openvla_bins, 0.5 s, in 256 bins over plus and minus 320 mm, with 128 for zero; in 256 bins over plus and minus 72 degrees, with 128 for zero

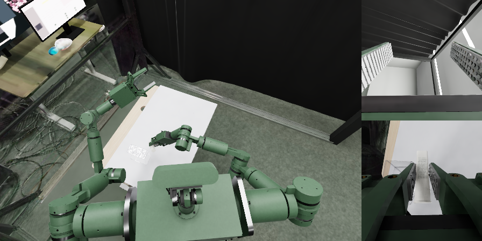R -172 148 1264, -58 30 76, 81 25 52, 21. L -147 -219 1012, 82 -57 3, -38 -58 -72, 84. Camera 1265, -2 -54 -84

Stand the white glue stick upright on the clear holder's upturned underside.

118 127 118 104 135 154 30 128 128 128 128 128 128 254
